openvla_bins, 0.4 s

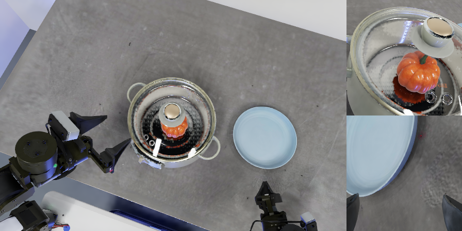R 255 210 683, 15 -56 81, 36 79 49, 63. L -138 35 590, 68 -39 62, 70 58 -42, 88. Camera 793, 1 -29 -96

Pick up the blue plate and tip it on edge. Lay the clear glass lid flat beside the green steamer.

139 113 145 86 85 173 131 193 111 127 126 89 174 255
